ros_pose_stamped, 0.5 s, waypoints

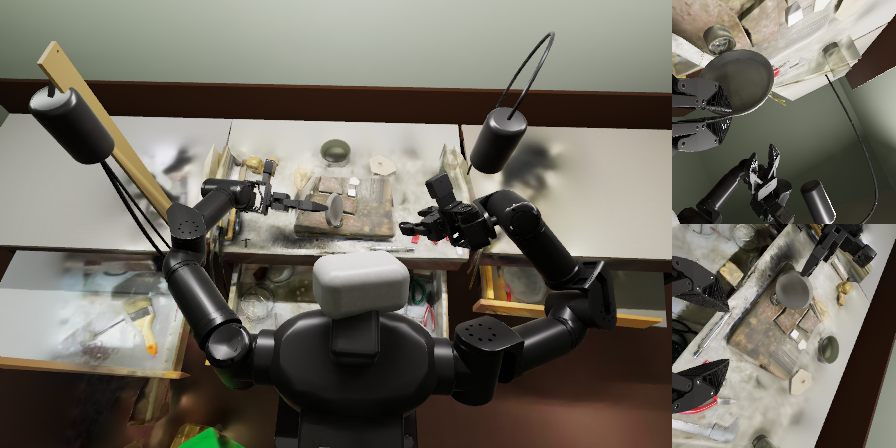R 415 -156 240, 53 38 -76, 59 -81 1, 58. L 494 95 155, -8 -100 -4, -43 0 90, 4. Camera -132 16 1151, 50 3 -87, 5 -100 -1
right_pose: {position: {x: 0.4148, y: -0.1557, z: 0.2397}, orientation: {x: -0.891, y: -0.291, z: -0.333, w: 0.105}}
right_gripper: {position: 0.0584}
left_pose: {position: {x: 0.4944, y: 0.0946, z: 0.1546}, orientation: {x: 0.695, y: -0.188, z: 0.126, w: 0.682}}
left_gripper: {position: 0.0041}

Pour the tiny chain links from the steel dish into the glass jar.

right_pose: {position: {x: 0.4150, y: -0.1558, z: 0.2398}, orientation: {x: -0.892, y: -0.294, z: -0.327, w: 0.105}}
right_gripper: {position: 0.0596}
left_pose: {position: {x: 0.4870, y: 0.0650, z: 0.1913}, orientation: {x: 0.767, y: -0.222, z: 0.124, w: 0.590}}
left_gripper: {position: 0.0000}
